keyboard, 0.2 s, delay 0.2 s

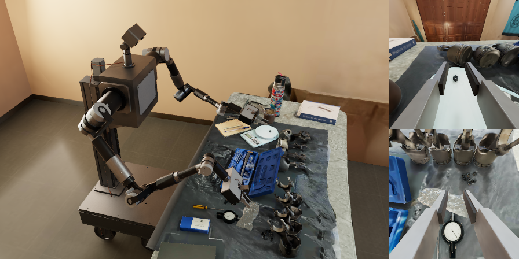R 241 1174 1129, 62 78 -12, -19 0 -98, 22. L 449 1213 1850, 87 24 -43, -44 -1 -90, 25. Base. Head 0 43. Camera 1304, 0 56 83, 100 0 0

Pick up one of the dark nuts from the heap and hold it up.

R> x1 L> a15 r2 s20 e4 x1
